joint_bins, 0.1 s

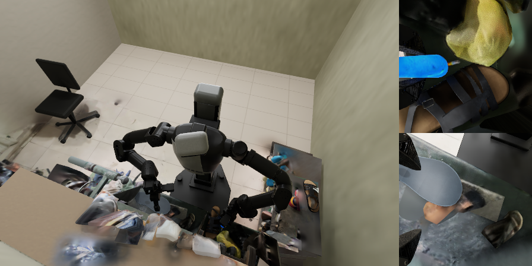R joints -17 -63 51 -144 43 46 83, 286 -201 160, 11 9 -99, 92 36 14, 92. L joints 103 109 49 -123 98 18 38, 248 261 20, 22 -10 -97, -37 -93 1, 37. Camera 607 169 1533, -57 -16 -81, -26 96 0

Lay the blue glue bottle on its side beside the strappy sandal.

128 128 128 128 128 128 128 255 128 128 128 128 129 128 129 133
